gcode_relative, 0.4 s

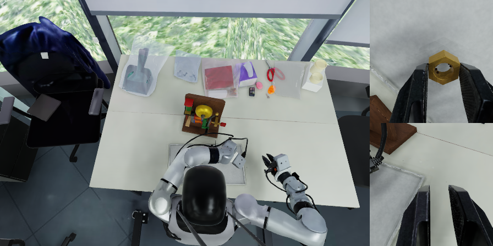R 227 -276 147, 81 36 -46, 41 -91 1, 17. L 239 -107 46, 0 1 -100, -86 52 0, 26. Camera -33 51 1038, 41 2 -91, 4 -100 -1

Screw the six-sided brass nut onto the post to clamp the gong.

T1 G91 G1 X0.0 Y0.0 Z0.0 A0.0 B0.0 C0.0 S15.8
T2 G91 G1 X0.3 Y0.2 Z1.4 A0.0 B0.0 C0.0 S11.6
